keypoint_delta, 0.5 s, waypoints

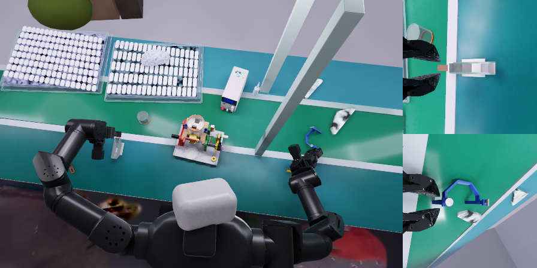R 624 1360 394, 65 45 62, 63 -78 -9, 24. L -457 1296 462, 3 96 27, -100 0 10, 24. Camera 1389, 0 94 34, 100 0 0

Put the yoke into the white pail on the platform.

R501501501516480499486518503 L500500500495500501504500500
